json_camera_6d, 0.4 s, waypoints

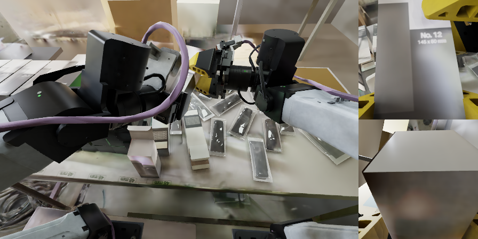R 33 -114 410, -95 -17 25, 18 37 91, 58. L -18 -60 392, 47 -26 85, 85 40 -35, 59. Camera 550, -4 -63 -78
{"right": {"position": [0.033, -0.114, 0.410], "rotation": [0.252, -0.913, 0.322, 0.177, 0.371, 0.912], "gripper": 0.058}, "left": {"position": [-0.018, -0.060, 0.392], "rotation": [0.244, -0.882, -0.403, 0.849, 0.395, -0.350], "gripper": 0.059}}

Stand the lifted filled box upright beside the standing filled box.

{"right": {"position": [0.032, -0.116, 0.415], "rotation": [0.256, -0.913, 0.318, 0.180, 0.369, 0.912], "gripper": 0.044}, "left": {"position": [-0.017, -0.059, 0.392], "rotation": [0.244, -0.883, -0.400, 0.849, 0.394, -0.351], "gripper": 0.054}}
